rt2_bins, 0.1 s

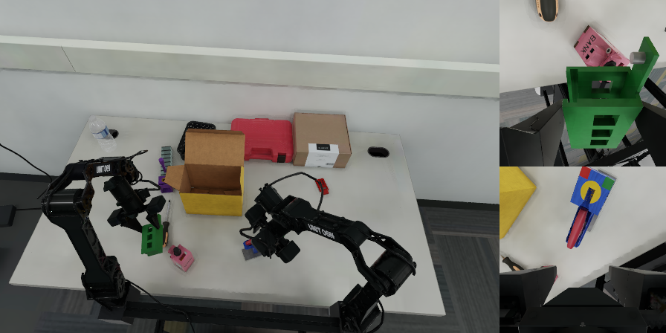R 197 -71 218, -1 33 -95, -65 -72 -24, 62. L 205 298 197, -39 -43 -81, 20 -90 39, 52. Camera -138 -41 1136, 55 3 -84, 9 -100 2

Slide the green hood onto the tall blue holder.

0 126 128 130 129 121 132 55 132 121 130 122 125 123 218
